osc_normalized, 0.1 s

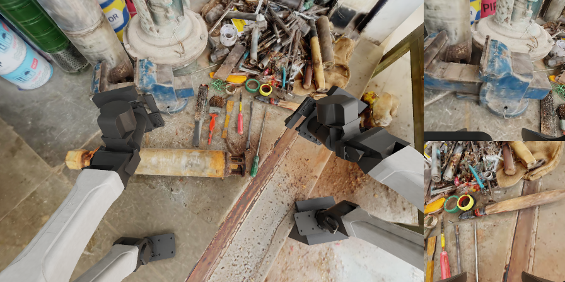R 306 -247 137, 70 -19 -69, -50 -82 -29, 74. L 404 238 168, 90 0 -43, 5 -99 10, 74. Camera 98 70 663, 35 -5 -94, -14 -99 0

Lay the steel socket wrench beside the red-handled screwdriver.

[0.001, -0.009, 0.008, 0.005, -0.007, -0.013, -1.00, 0.000, 0.000, 0.000, 0.000, 0.000, 0.000, -0.99]
